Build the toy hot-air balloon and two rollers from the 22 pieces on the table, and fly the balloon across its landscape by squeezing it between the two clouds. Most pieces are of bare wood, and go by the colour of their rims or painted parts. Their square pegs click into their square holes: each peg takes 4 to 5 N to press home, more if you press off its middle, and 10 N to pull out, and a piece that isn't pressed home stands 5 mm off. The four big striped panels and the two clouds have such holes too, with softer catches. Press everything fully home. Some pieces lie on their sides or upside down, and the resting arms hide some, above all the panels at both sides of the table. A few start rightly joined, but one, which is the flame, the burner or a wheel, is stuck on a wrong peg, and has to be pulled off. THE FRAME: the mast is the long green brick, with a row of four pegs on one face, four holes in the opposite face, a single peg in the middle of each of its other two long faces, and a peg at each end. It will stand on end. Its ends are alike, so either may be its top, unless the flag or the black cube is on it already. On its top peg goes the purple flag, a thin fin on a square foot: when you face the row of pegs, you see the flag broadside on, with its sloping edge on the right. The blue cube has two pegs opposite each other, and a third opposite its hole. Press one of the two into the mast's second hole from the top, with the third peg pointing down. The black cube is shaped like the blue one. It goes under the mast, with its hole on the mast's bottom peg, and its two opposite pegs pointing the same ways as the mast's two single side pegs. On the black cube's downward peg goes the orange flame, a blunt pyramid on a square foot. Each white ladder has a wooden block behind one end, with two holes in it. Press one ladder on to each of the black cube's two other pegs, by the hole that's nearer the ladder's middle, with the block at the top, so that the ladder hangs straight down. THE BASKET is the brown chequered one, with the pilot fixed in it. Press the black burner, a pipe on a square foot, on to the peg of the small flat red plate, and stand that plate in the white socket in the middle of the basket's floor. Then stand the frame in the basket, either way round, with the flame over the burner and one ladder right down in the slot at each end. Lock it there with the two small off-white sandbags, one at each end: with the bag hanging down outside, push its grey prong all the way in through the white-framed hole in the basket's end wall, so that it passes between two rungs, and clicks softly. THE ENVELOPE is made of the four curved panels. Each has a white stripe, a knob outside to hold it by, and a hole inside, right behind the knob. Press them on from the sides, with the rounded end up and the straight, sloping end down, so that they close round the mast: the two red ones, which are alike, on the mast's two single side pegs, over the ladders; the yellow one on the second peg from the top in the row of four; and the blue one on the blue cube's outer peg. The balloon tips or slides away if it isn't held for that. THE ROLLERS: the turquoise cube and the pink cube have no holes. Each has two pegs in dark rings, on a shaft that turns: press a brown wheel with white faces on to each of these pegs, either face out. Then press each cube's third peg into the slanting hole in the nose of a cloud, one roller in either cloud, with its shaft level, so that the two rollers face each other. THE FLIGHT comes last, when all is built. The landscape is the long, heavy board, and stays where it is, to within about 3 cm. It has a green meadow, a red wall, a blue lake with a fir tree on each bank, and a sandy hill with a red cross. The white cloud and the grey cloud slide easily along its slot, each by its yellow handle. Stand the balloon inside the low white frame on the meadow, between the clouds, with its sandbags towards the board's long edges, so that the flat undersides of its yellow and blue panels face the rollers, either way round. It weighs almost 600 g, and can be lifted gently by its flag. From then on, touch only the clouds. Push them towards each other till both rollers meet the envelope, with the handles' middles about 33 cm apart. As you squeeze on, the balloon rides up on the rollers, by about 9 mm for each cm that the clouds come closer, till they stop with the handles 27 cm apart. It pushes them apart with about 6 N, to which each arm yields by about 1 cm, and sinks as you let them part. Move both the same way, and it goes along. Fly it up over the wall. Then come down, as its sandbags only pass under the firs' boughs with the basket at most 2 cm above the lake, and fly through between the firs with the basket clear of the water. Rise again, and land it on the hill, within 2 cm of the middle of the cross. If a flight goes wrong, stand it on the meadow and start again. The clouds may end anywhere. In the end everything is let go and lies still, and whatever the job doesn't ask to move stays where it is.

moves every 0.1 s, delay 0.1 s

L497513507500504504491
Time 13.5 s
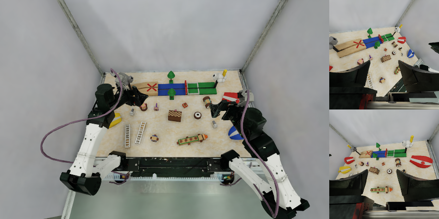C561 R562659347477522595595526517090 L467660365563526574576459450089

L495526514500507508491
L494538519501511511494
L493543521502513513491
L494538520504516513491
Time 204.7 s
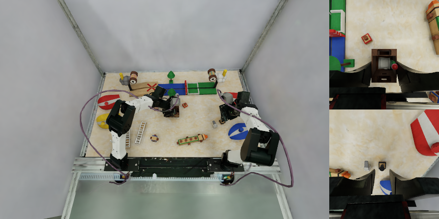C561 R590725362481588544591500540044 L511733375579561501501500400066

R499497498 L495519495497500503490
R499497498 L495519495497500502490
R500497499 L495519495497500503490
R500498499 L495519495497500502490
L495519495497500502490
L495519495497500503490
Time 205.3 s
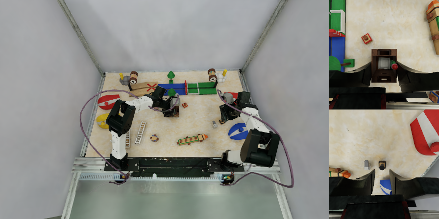C561 R591725361481588544591499541044 L511733375579561501501500400066

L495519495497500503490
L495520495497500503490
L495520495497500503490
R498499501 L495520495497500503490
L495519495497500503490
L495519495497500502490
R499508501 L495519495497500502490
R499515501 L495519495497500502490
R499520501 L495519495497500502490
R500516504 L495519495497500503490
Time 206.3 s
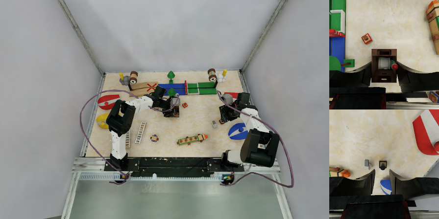C561 R590728359481588543591500541044 L511733375579561501501501400066

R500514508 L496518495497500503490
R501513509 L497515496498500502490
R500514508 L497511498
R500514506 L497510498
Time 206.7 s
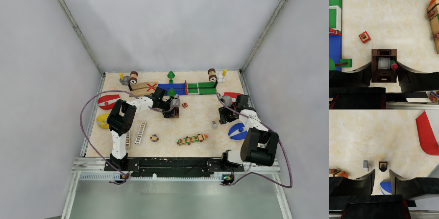C561 R590731360481588543591500541044 L511736374578562500501499400066

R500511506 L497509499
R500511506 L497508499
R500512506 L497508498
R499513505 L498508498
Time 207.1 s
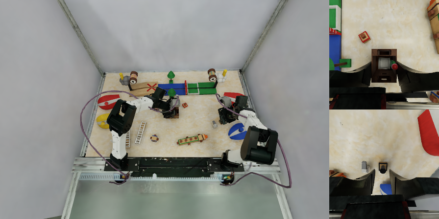C561 R590733360481588544591499541044 L511736374579562500501499400066

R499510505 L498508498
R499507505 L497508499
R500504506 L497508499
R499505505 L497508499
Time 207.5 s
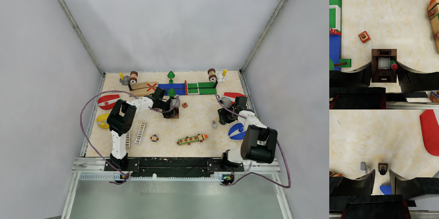C561 R590734360481588544591499541044 L511736374579562500501499400066

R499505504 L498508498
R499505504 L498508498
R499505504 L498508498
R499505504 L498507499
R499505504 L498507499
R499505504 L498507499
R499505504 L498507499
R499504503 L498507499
